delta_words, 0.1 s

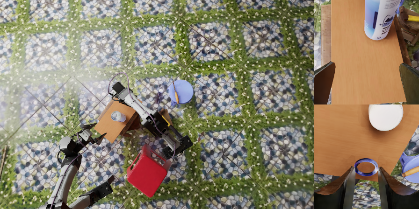R -168 1075 198, -14 99 5, 37 1 93, 31. L -358 978 12, 63 32 70, 75 -1 -67, 87. Camera 1483, 0 99 17, 100 0 0

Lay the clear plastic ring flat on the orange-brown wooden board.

R down 3 tipaway 0 close 5 L right 0
